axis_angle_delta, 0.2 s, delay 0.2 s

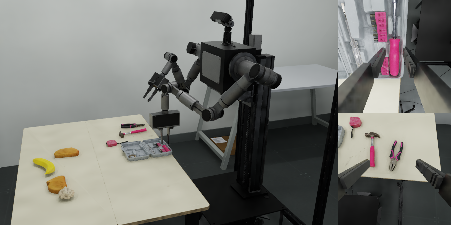R 340 -398 183, 61 4 -79, 6 -100 0, 75. L 358 0 51, 0 -2 -100, -100 1 0, 28. Camera 939 1679 872, -32 -88 -34, -94 34 0

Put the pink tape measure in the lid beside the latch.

right position: 0.0 0.0 0.0; rotation: 0.95 0.21 -0.23 0.1; gripper: 7.6
left position: -1.5 0.1 0.2; rotation: -0.88 0.46 -0.14 19.1
